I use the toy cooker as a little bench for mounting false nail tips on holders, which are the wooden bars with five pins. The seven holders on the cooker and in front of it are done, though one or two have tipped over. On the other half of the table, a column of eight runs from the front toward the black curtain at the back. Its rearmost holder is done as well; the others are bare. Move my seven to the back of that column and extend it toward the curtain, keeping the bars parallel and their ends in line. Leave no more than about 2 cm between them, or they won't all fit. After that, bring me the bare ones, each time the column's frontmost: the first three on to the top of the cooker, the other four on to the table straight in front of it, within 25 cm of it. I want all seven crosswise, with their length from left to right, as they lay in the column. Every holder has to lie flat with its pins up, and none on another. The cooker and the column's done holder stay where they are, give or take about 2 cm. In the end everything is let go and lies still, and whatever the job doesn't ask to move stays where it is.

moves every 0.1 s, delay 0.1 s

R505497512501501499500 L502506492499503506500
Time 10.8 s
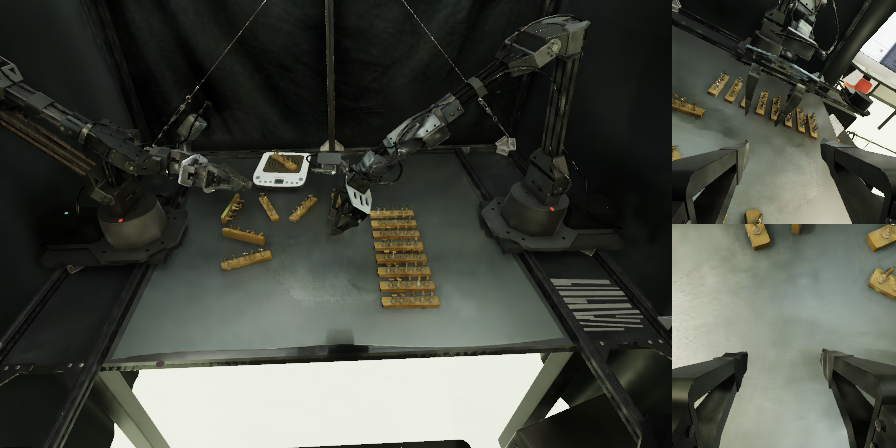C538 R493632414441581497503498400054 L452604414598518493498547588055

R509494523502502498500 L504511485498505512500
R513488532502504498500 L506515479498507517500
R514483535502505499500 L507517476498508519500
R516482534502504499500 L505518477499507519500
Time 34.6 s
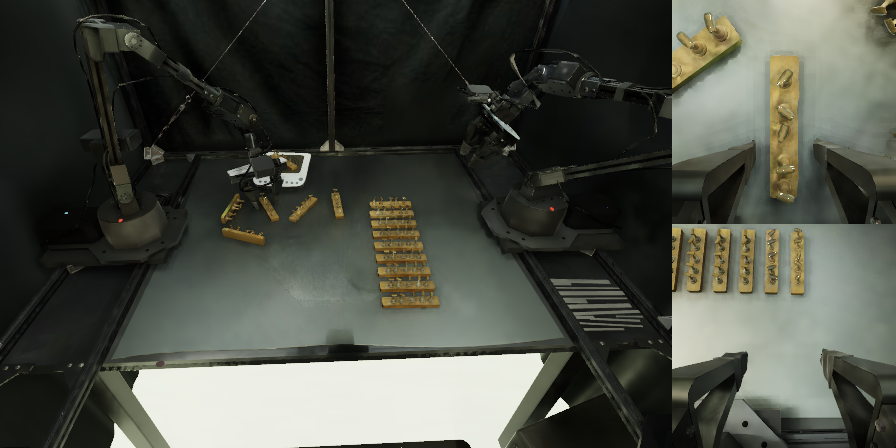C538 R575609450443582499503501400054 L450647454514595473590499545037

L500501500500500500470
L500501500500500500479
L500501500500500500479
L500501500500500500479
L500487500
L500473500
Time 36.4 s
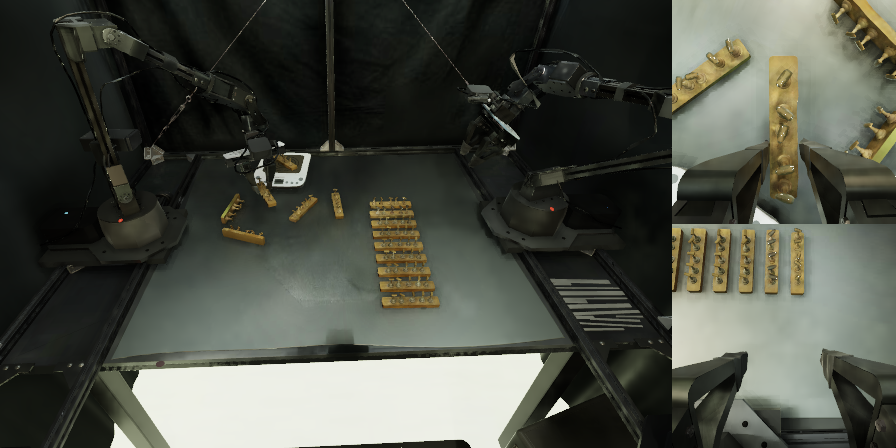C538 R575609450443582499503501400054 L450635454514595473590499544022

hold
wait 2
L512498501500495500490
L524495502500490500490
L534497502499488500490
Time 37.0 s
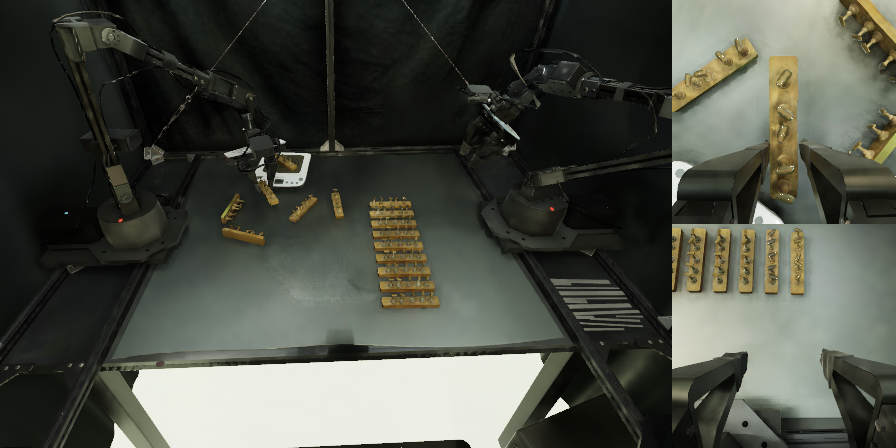C538 R575609450443582499503501400054 L452634455516595474587499548022

L539499501499487500490
L540501502499486500490
L540502501500486500490
L540502501500486500490
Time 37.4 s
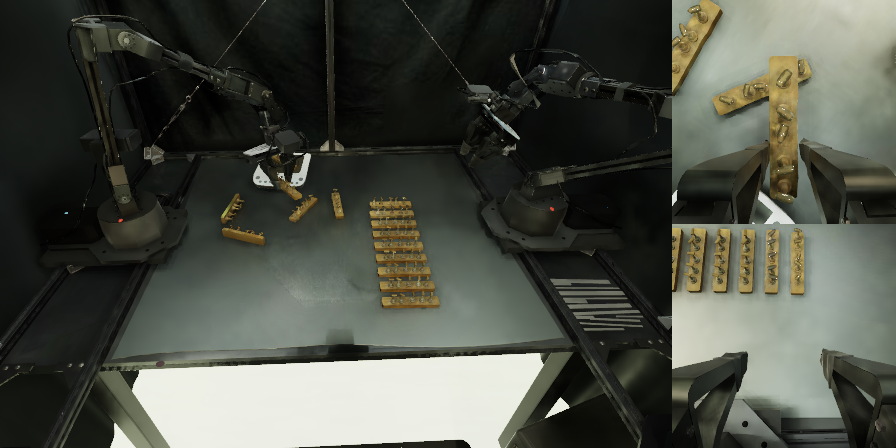C538 R575609450443582499503501400054 L464633457520595476577500564022

L540502502500486500490
L540501502500486500490
L540501503500486499490
L540501502500487499490
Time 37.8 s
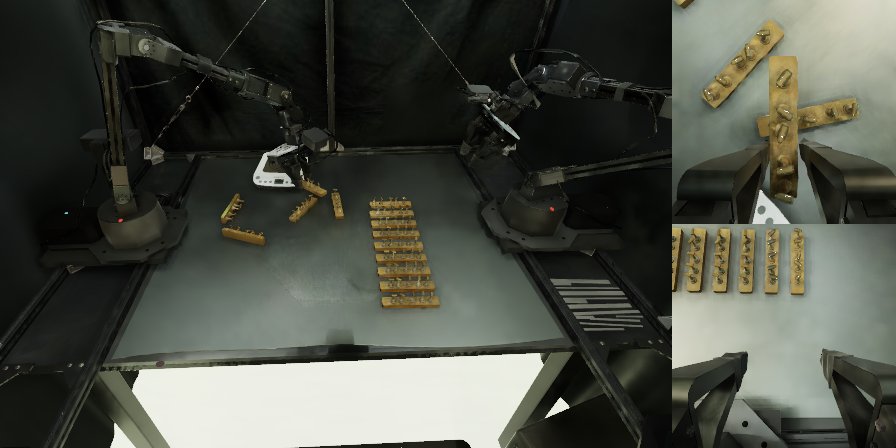C538 R575609450443582499503501400054 L478633458524595480563500578022

L540500502500487499490
L541499503501486499490
L541499502501486500490
L541499502501487500490
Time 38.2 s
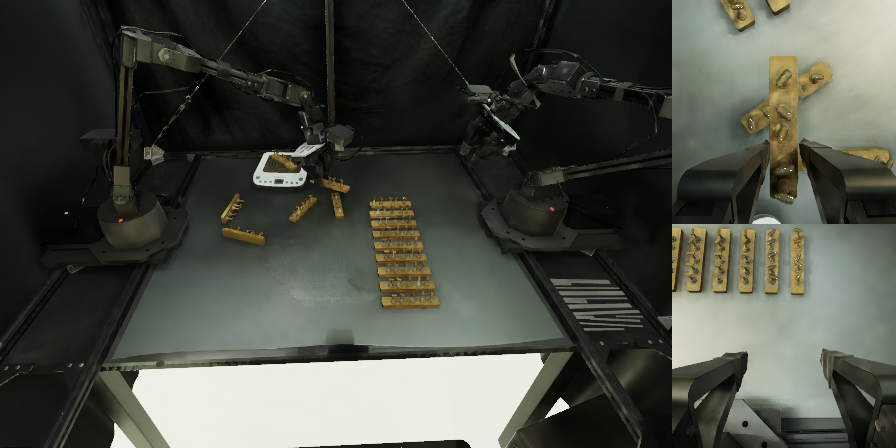C538 R575609450443582499503501400054 L491633460527595485547501588022

L541499502501487499490
L541498502501487499490
L541497502501486499490
L541496502501487499490
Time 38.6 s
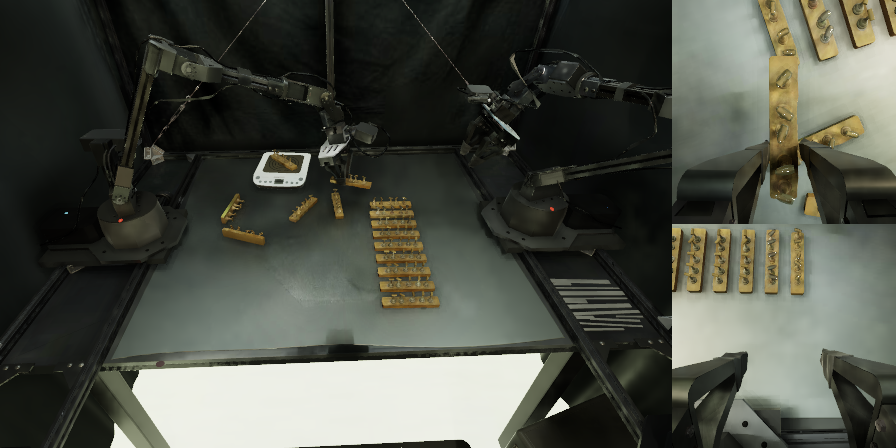C538 R575609450443582499503501400054 L505633462529595490529501596022

L541495502501487499490
L541496502501487499490
L541498502501486499490
L535506501501489499490
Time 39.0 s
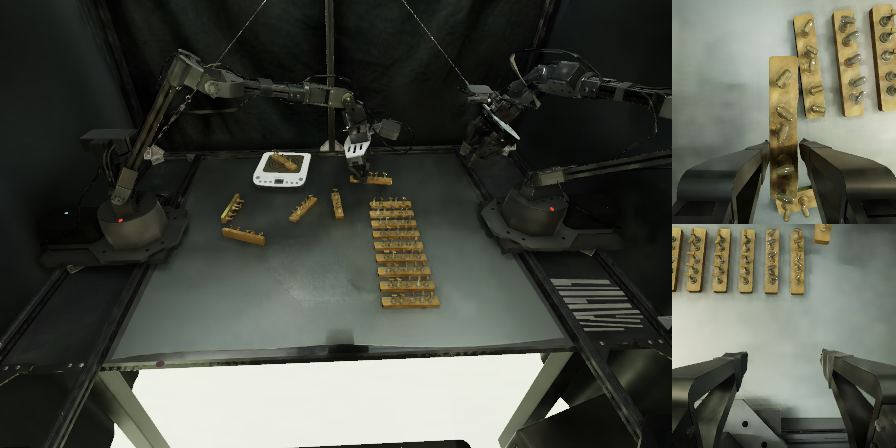C538 R575609450443582499503501400054 L518633464530595496510502599022

L528512500501492498490
L522513500501495498490
L515511500502497498490
L509509499
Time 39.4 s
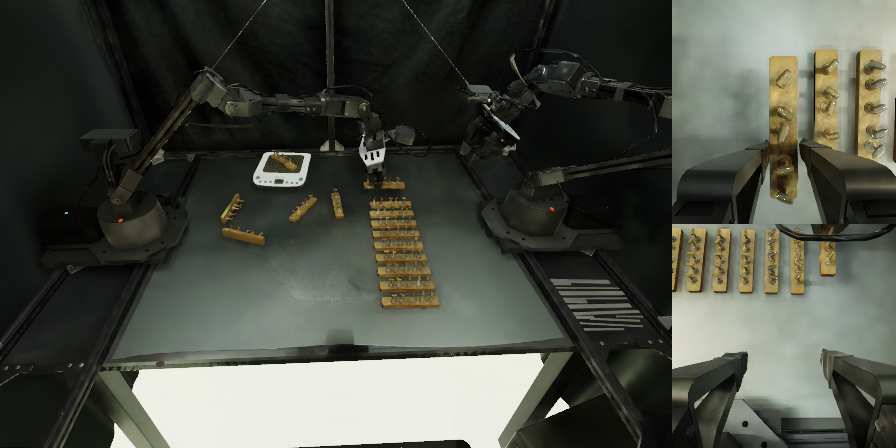C538 R575609450443582499503501400054 L526638465530595499499502600022

L506507498
L505504498
L504506498
L502505498
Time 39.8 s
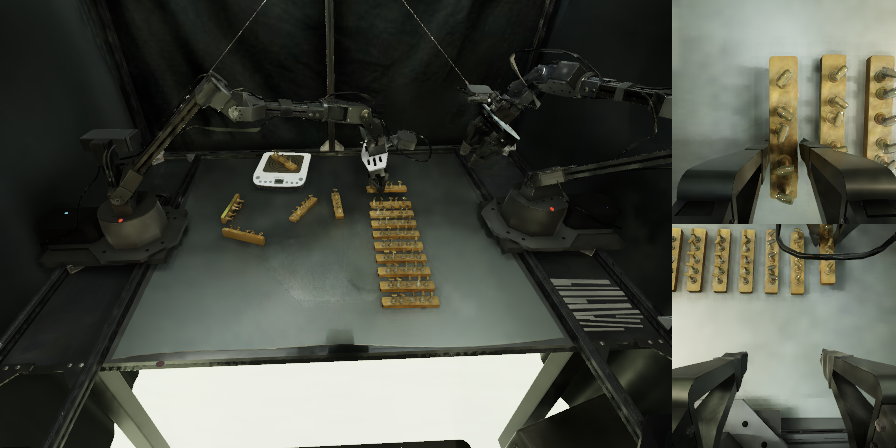C538 R575609450443582499503501400054 L528641465531595500498501600022

L502506497
L501506497
L500508497
L500505497
